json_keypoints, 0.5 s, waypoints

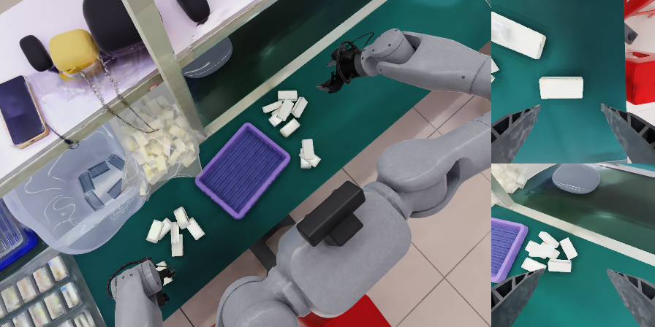R 347 -393 191, 49 22 -84, 39 -92 -1, 82. L 196 419 62, -1 12 -99, -98 21 4, 81. Camera 120 124 1089, 18 -15 -97, -64 -77 0
{"right": {"points": [287.7, -419.1, 292.1, 326.6, -345.6, 191.6, 366.5, -439.5, 190.3]}, "left": {"points": [197.7, 405.2, 180.8, 146.3, 429.6, 63.6, 245.5, 408.8, 59.7]}}

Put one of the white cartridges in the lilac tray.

{"left": {"points": [205.7, 400.2, 170.4, 155.6, 410.8, 50.3, 255.9, 388.9, 50.4]}}
